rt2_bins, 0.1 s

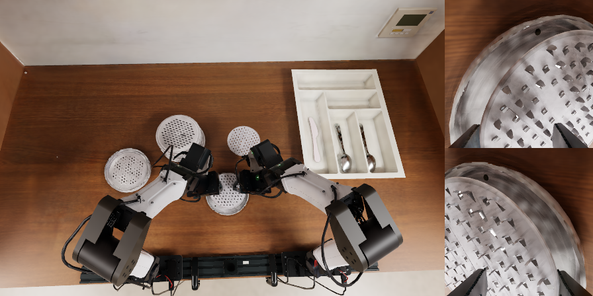R 235 -38 39, -1 50 -87, 0 -87 -50, 41. L 233 48 41, 1 -45 -89, 3 -89 45, 43. Camera 35 45 931, 36 -3 -93, -3 -100 2

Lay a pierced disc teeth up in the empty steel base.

0 128 125 129 127 129 128 144 127 131 129 128 128 128 140
